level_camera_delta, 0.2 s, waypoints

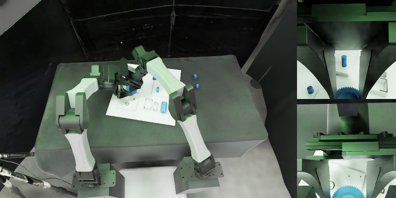R -108 784 539, -69 72 -11, -14 1 99, 30. L -117 802 540, 95 26 14, 15 0 -99, 59. Camera 889, -2 86 51, 100 2 0

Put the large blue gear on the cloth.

R500500500500500500517 L500500500500500500493
